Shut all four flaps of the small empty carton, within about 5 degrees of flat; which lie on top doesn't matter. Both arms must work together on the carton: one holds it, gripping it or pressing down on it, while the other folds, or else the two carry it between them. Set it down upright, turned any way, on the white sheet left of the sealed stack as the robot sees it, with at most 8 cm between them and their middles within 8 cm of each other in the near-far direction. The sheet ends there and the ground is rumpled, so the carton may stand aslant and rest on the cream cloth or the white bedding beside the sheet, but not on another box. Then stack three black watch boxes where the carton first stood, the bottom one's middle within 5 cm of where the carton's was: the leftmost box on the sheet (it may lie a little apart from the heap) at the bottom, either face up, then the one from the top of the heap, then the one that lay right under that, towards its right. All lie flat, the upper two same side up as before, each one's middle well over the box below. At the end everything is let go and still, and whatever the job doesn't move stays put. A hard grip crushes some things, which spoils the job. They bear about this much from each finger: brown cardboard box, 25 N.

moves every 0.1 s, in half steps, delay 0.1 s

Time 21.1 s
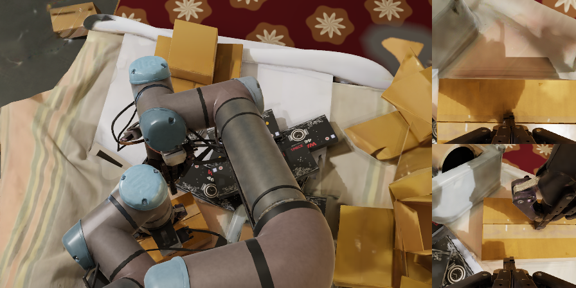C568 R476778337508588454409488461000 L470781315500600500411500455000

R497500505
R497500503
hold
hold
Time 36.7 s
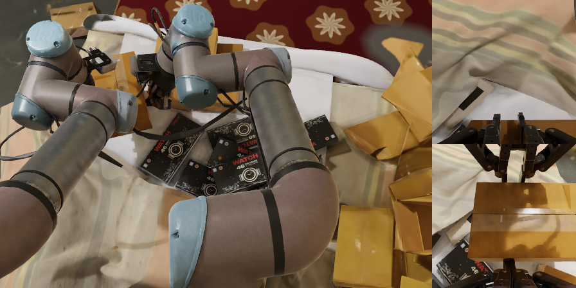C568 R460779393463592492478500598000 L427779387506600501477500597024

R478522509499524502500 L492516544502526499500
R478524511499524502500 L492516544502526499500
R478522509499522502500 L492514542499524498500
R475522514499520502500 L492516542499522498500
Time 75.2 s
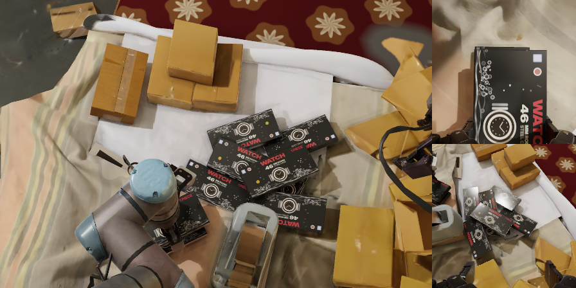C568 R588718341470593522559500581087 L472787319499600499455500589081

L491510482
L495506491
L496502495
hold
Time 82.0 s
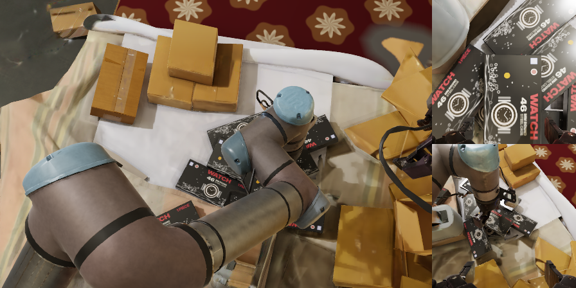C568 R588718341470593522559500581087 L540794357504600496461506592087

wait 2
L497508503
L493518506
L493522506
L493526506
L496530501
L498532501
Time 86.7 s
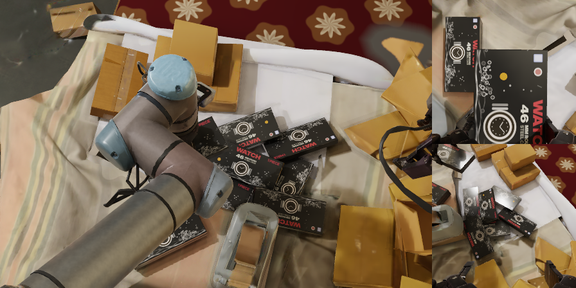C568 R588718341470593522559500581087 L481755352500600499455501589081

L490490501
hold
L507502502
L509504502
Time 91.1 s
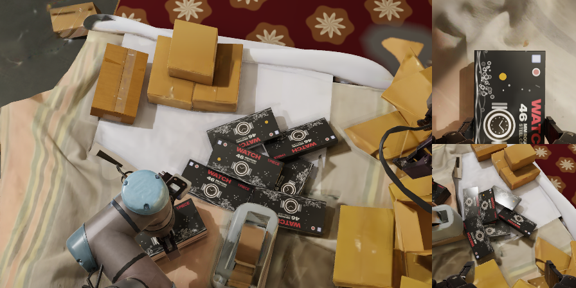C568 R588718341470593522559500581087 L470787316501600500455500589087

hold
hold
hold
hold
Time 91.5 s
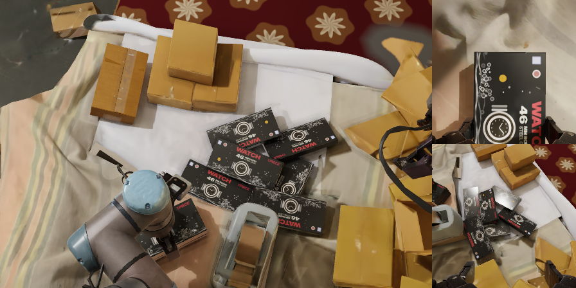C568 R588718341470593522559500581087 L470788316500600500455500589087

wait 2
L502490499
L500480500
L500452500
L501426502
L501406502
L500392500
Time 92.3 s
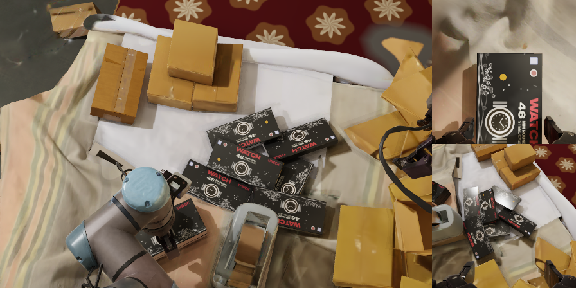C568 R588718341470593522559500581087 L470782316500600500455500589087

L480380502
L459372504
L459400504
L468430503
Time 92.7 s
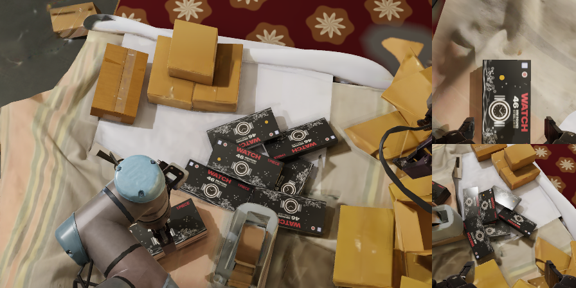C568 R588718341470593522559500581087 L468767316500600500455500589087

L480460502
L490480501
L496492501
hold
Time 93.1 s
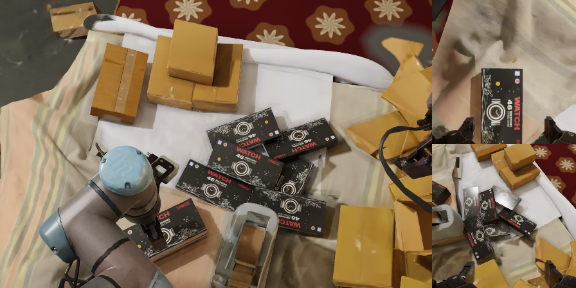C568 R588718341470593522559500581087 L465762316500600500455500589087

L502506499
L504508499
L504508499
L504508499
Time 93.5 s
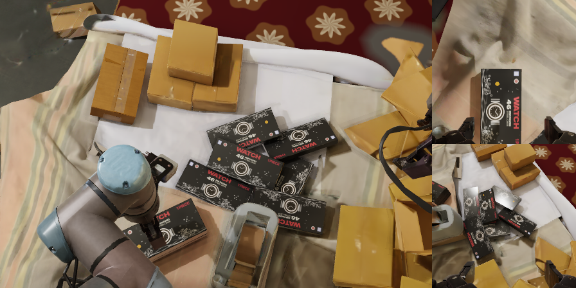C568 R588718341470593522559500581087 L465762317500600500455500589087

L501506498
hold
hold
hold
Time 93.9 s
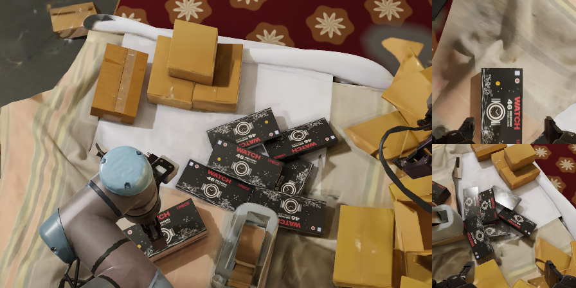C568 R588718341470593522559500581087 L466763316500600500455500589087

hold
hold
hold
hold
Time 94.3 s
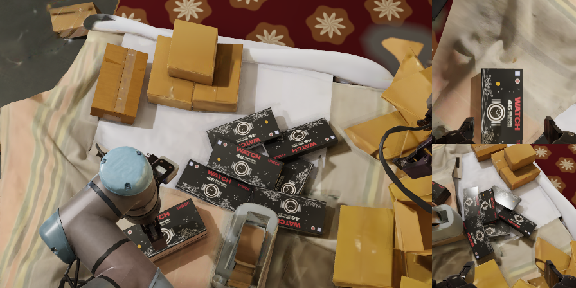C568 R588718341470593522559500581087 L465763316500600500455500589087

hold
hold
hold
hold
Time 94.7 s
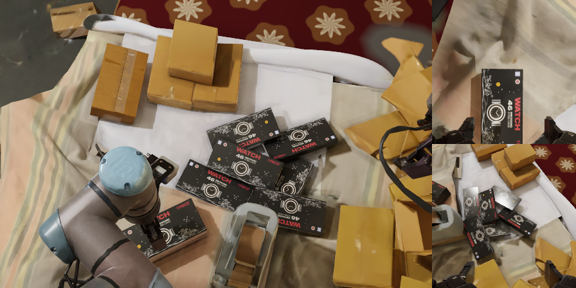C568 R588718341470593522559500581087 L465762316500600500455500589087

hold
hold
hold
hold
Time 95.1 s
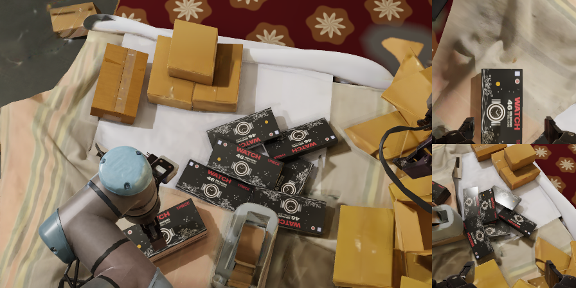C568 R588718341470593522559500581087 L465762316500600500455500589087

done
